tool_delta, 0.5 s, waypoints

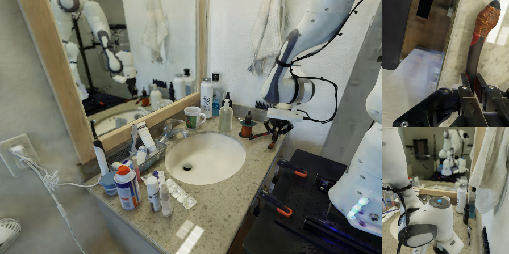R 405 497 780, 0 100 0, -92 0 39, 14. Camera 524, -1 48 88, 100 2 0

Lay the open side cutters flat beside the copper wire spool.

R501500507500500500516
